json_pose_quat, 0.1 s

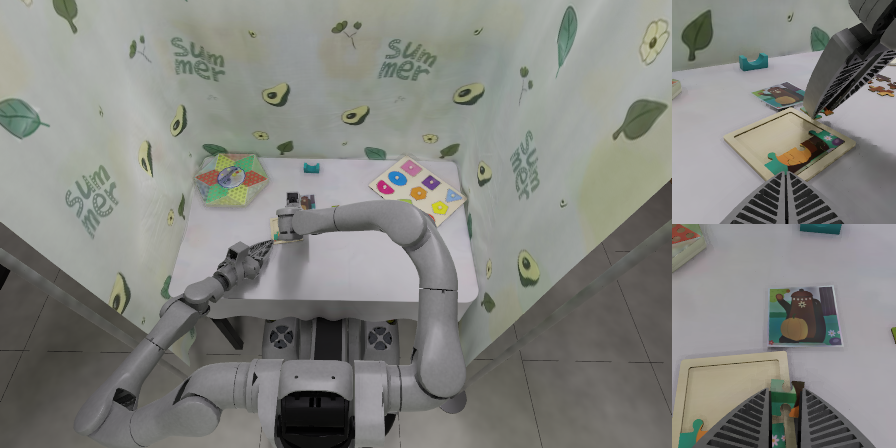R 591 109 39, 54 4 -84, 8 -100 0, 22. L 520 202 19, 78 -46 -42, -50 -86 0, 0. Camera -153 -44 1177, 55 2 -84, 2 -100 -1
{"right": {"position": [0.591, 0.109, 0.039], "rotation": [0.010, -0.958, -0.038, -0.284], "gripper": 0.022}, "left": {"position": [0.520, 0.202, 0.019], "rotation": [0.142, 0.812, -0.219, 0.522], "gripper": 0.000}}

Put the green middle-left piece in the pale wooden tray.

{"right": {"position": [0.579, 0.162, 0.036], "rotation": [0.030, -0.953, -0.101, -0.283], "gripper": 0.018}, "left": {"rotation": [0.142, 0.812, -0.219, 0.521]}}
